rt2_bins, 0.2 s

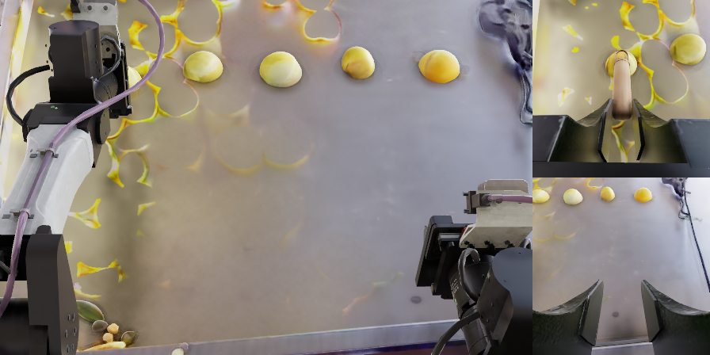R 412 -228 149, 98 1 -22, 1 -100 0, 48. L 697 208 77, 87 0 -48, 0 -100 0, 23. Camera -1 1 852, 57 -2 -82, -1 -100 2

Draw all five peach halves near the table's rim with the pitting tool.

0 128 128 128 128 128 128 116 122 128 127 128 135 128 255
